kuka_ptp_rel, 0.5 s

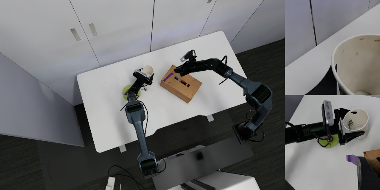R joints 22 109 -87 41 39 -28, 436 -24 335, 37 61 -70, 50 -76 -40, 16. L joints -5 155 -96 60 -52 -30, 566 106 107, 61 -74 -29, -77 -64 1, 78. Camera 48 321 1455, 26 -9 -96, -32 -95 0

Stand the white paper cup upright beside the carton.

R: GRIP(0.0)
L: PTP_REL {A1 -0.01, A2 2.84, A3 -1.99, A4 -0.53, A5 -0.33, A6 1.16}
L: GRIP(76.7)
